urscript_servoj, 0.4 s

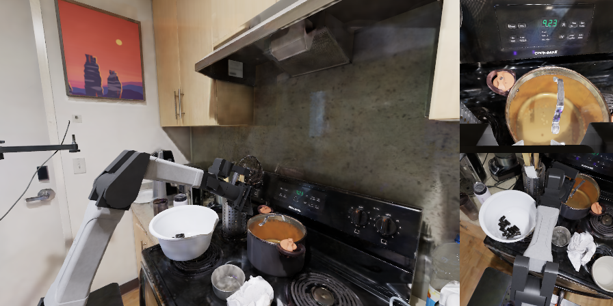R joints 2 117 95 -9 18 8, 573 -26 203, 82 -28 -49, -30 -95 4, 34. Camera 29 -444 530, 72 68 -14, 68 -73 -1
servoj([0.0371, 2.0486, 1.6647, -0.1588, 0.3195, 0.1421])
rq_move(137)

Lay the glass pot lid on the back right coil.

servoj([-0.0082, 2.1044, 1.7529, -0.1599, 0.3646, 0.1869])
rq_move(138)
